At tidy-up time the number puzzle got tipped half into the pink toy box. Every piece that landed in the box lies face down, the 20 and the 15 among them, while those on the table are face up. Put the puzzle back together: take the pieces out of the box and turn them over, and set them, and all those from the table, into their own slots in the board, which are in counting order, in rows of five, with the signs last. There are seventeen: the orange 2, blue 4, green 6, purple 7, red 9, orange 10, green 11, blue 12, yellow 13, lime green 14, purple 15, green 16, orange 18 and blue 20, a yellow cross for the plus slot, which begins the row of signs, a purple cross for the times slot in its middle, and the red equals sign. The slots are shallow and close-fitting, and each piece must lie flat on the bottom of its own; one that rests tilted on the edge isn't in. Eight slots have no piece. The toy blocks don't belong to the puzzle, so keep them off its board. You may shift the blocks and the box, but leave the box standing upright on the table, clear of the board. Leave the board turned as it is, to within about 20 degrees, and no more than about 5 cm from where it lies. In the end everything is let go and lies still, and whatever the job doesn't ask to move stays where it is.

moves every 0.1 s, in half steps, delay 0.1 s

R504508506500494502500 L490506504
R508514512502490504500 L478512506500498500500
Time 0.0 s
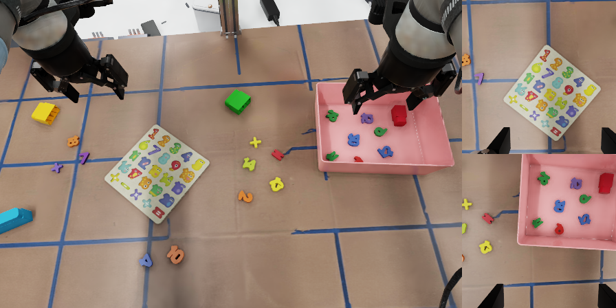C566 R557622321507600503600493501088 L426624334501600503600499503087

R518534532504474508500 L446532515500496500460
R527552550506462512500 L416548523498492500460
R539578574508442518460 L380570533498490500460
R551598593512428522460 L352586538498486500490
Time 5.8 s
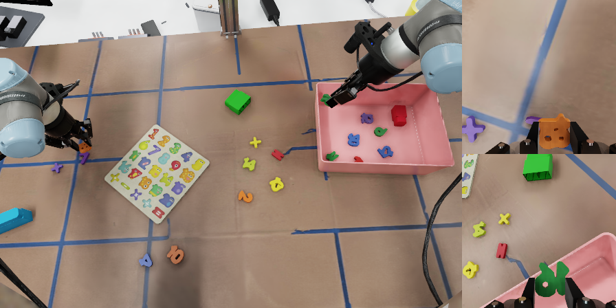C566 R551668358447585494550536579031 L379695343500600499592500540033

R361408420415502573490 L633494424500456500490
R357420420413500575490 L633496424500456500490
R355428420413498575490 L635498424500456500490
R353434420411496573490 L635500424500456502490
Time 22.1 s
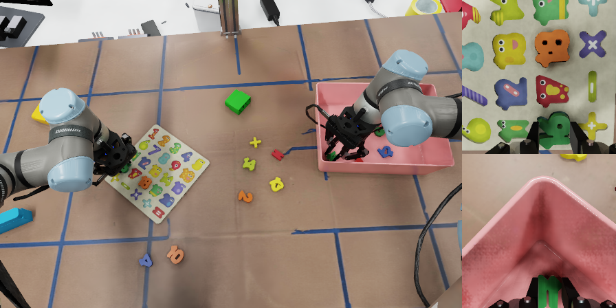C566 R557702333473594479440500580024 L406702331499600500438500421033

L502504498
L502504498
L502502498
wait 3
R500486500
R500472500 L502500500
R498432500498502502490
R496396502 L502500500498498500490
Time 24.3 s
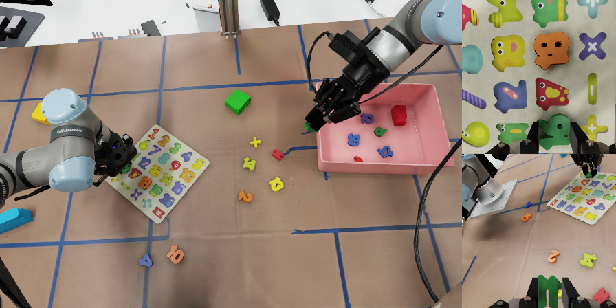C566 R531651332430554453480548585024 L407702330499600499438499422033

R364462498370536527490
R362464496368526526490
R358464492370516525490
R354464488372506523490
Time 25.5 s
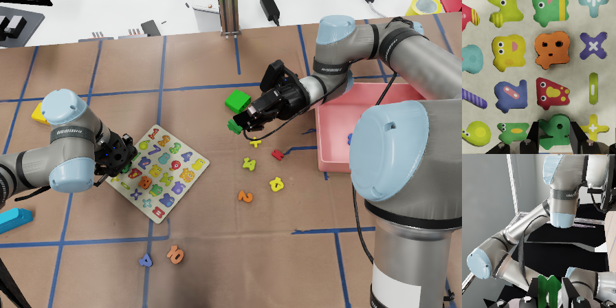C566 R490639326418475448473596495024 L407702330499600500438500422033

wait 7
L500502500
hold
hold
L500504500
hold
hold
hold
hold
hold
hold
L500502498498500500514
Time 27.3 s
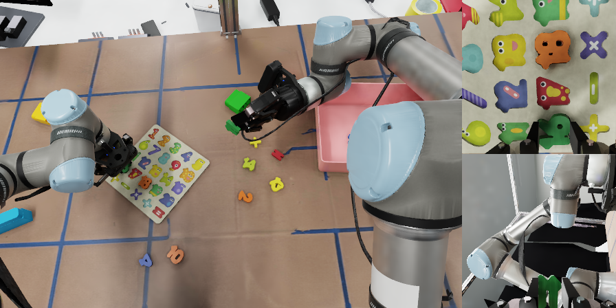C566 R489640326418474448473596495024 L406702330499600500438500422033

L500500498498500500506
L500500498498500500506
L500500498498500500506
L500486500500500500505
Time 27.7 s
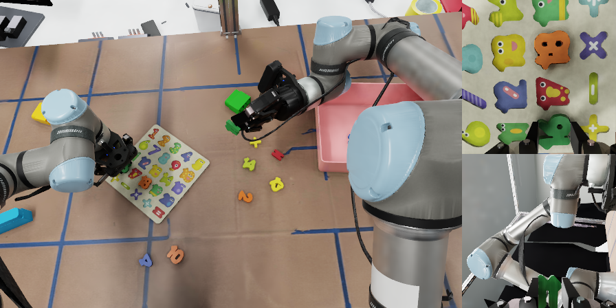C566 R489640326418474448473596495024 L406703330499600500438499422037

L502470502
L518434498508490494509
L536402494516480488509
L568376485528462474509
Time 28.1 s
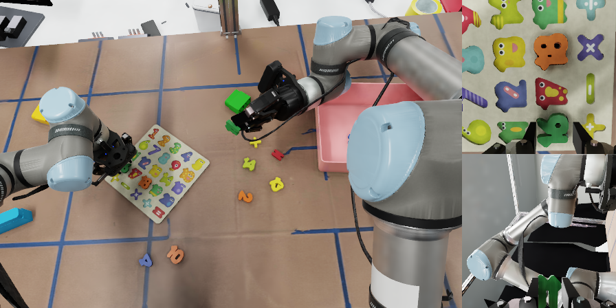C566 R489640326418474448473596494024 L407700330500600500439500421039

L596360475536448462509
L620356467543436450500
L634356464547428441500
L644360462545424433500
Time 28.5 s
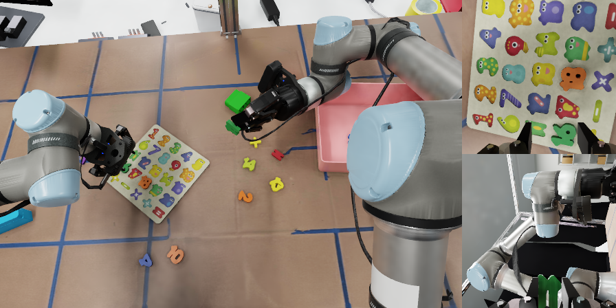C566 R489640326418474448473596494024 L417684328512598515457519412048

L650366460543424424500
L654370458539426418500
L655374456537428412500
L657376456533432406500
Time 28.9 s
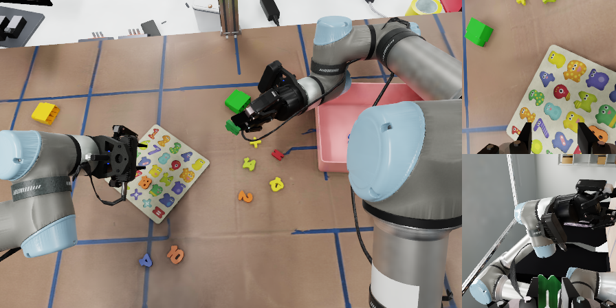C566 R489640326418474448473596495024 L435668323531587539496543410048

L661378454531436400500
L663380456527444396500
L662382458523450394500
L662388464519458392500
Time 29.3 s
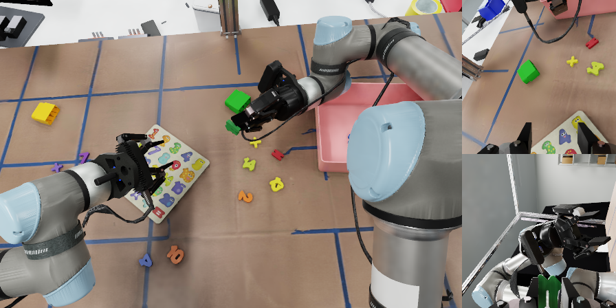C566 R489640326418474448473596495024 L454654319547563562539547421048

L664394468517464392500
L654410484513474404500
L644426498511480416500
L614450511509488440500
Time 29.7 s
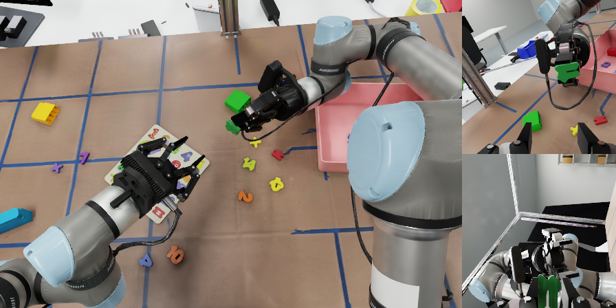C566 R489640326418474448473596495024 L473642317557536574568530433048

L586470519506494460500
L554486517504498476500
L532494512502500488500
L516496506502500494500
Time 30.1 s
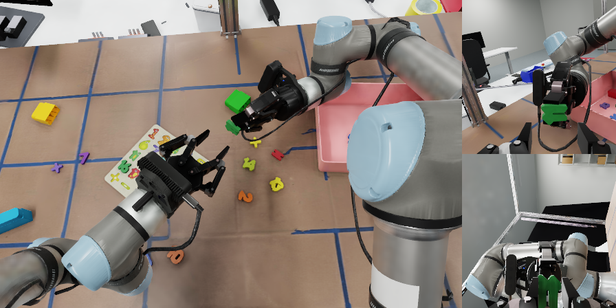C566 R489640326418474448473596495024 L484637318560522577575517437048

L508498502
L504498500
hold
hold
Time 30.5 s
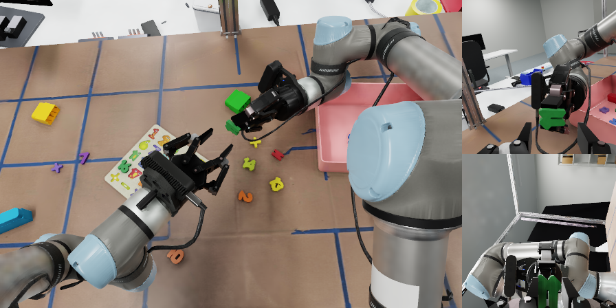C566 R489640326418474448473596495024 L485637319560521577576516437048

hold
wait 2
L510502514498498498500
L520504528
L528508538496498496500
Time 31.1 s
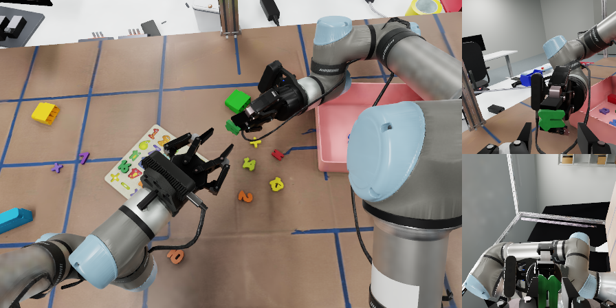C566 R489640326418474448473596495024 L486637319560520577576516437048

L531510544
L526510536
L520508526
L512506516
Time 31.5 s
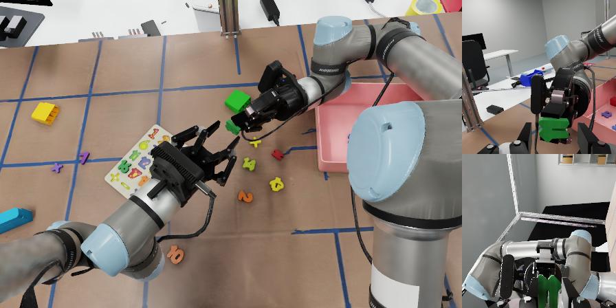C566 R489640326418474448473596495024 L489638324560520578577514437048

L506504508
L502502504498500500460
L500502502498500500460
L500502500500500500460
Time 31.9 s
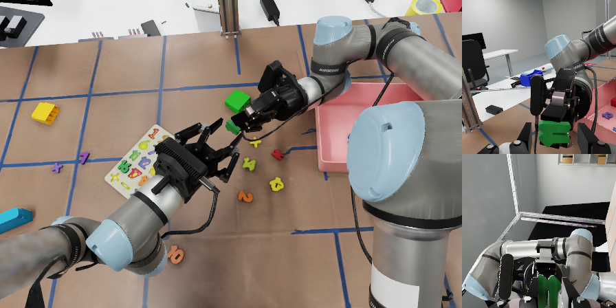C566 R489640326418474448473596495024 L490638325560520577577514437048

hold
L500500500500500500464
L500500500500500500467
L500500500500500500467
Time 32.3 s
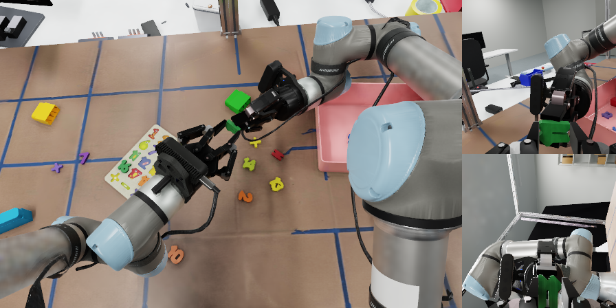C566 R489640326418474448473596495024 L490638325560521577577513437033

R500500500500500500514 L500500500500500500467
R500500500500500500507 L498498500
R500500500500500500507 L498498500
R500500500500500500507 L498500498
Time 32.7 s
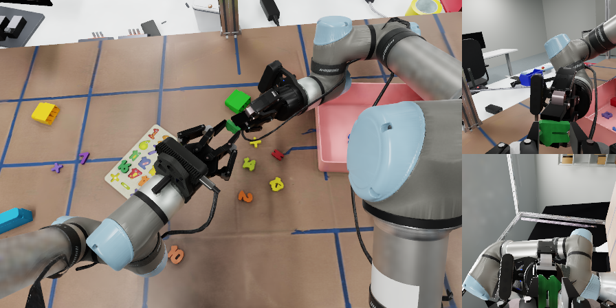C566 R489640326418474448473596494024 L490638325560521577577513437033

R512504506500500500507 L492496490
R522508512 L484494480
R554518521500500484512 L454500473498502516490
R582530527502498470512 L428508469496504530490
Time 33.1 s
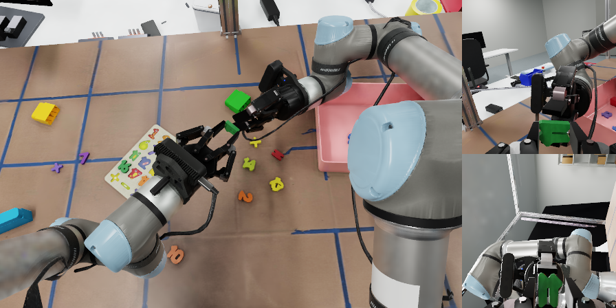C566 R490640327418474448473596495031 L489638324560521577577514437033

R612540525505498446512 L396524481493512554490
R634546522507498428512 L374538491489518574490
R648552518507500410507 L360550506487528588490
R658556514507504398500 L354560514483534596490
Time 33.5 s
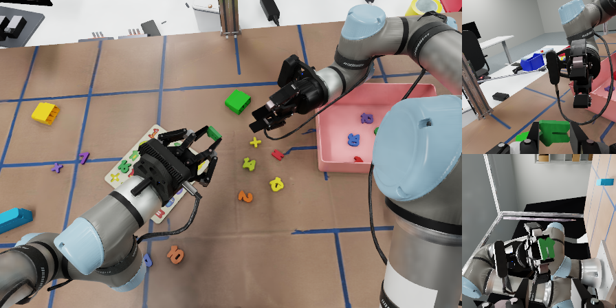C566 R502644329416491447492600496043 L478640323557534575570527434033

R662558510509512388500 L350566522479544598490
R666560508509516384500 L348568528477550600490
R666560506513524382500 L346570534473558598490
R666558506515530382500 L346572536471564598490
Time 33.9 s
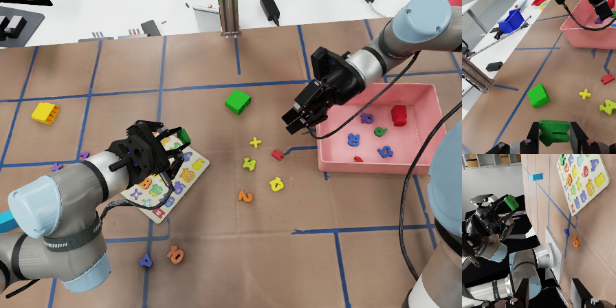C566 R521651330420530448535594499043 L460649326548562562544545422033

R666560504519536382500 L346576538467570592490
R666560504521540384500 L348580540463574588490
R666568504525544388500 L350592540459576582490
R664572504529548390500 L352602540455578575490
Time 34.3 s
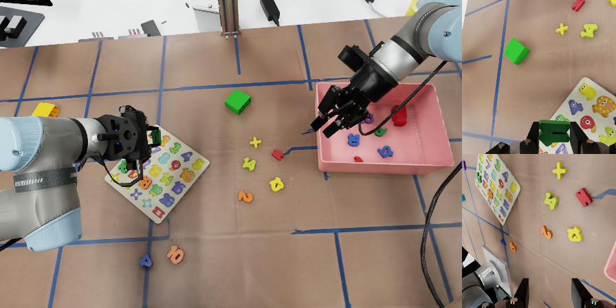C566 R541658330439569461575566498043 L442658331532585541502543410033

R662586502533550396500 L358620538455576567490
R660598502537552400500 L364636538453576561490
R646618502537550412500 L382654533457566550490
R632634500537546422500 L398668529460558542490
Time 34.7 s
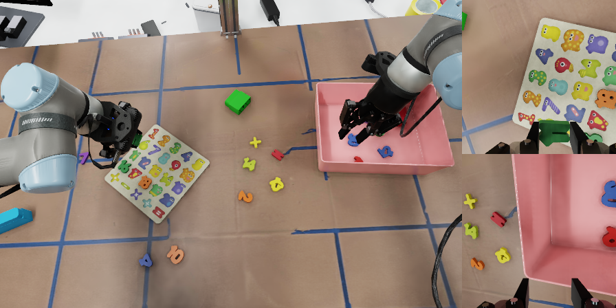C566 R560669330470593480595528487043 L425672336514598517463521409033

R600638499531536440500 L426662521470542528490
R574636499525526456500 L448652515478530520490
R546612497516516472500 L470622510486520512490
R526590496510510484500 L482594506492512506490
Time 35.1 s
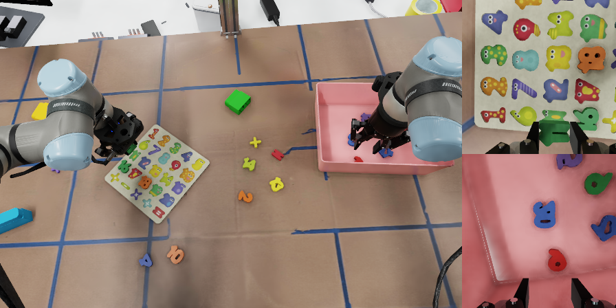C566 R574685330495600496596504474043 L414691339502600502444502417033

R514560496504506492500 L492560504496506504490
R506536498 L496536502
R502520498 L498520500
R500512498 L500512500
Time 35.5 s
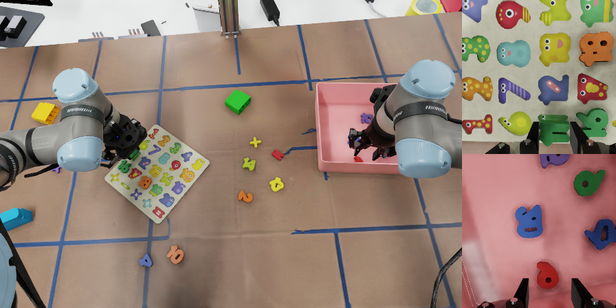C566 R576693330500600500596500471043 L413699340500600499442499419033

R500506498 L502508500
R498504498 L502504500
hold
hold
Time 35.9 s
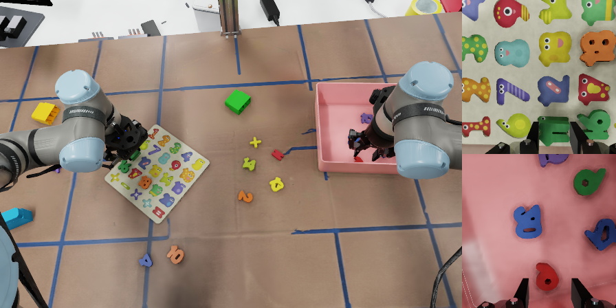C566 R577694330500600499596500471043 L413700339500600499441499419033

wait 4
R500518500 L500504498
R500538498 L500508498
R500550498 L500508498
R500558498 L500510500
R500546498 L500508500
